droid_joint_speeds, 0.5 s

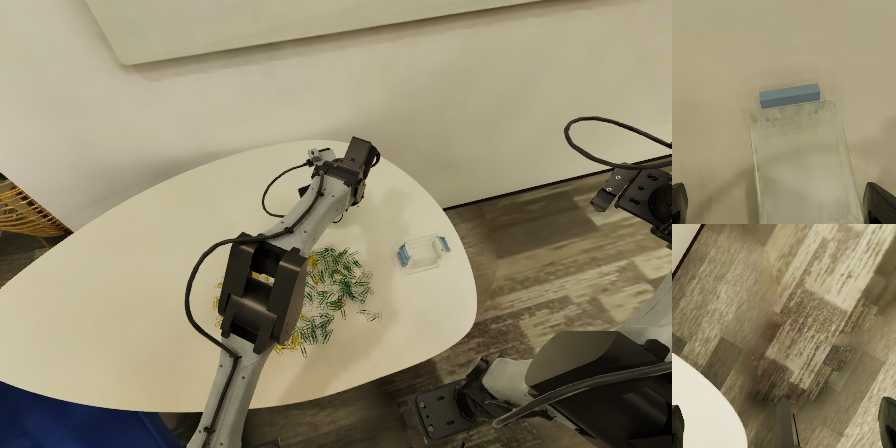R joints -57 78 98 -85 0 0, 150 -467 293, 23 -36 -90, -84 -54 0, 97. L joints -40 143 125 -46 -30 -41, 499 -75 57, 62 15 -77, 17 -98 -5, 87. Camera 12 27 701, 52 -14 -84, -27 -96 0

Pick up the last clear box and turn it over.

[0.00, 0.00, 0.00, 0.00, 0.00, 0.00, 0.00, 0.03, 0.09, 0.07, 0.04, 0.02, 0.02, 0.13]
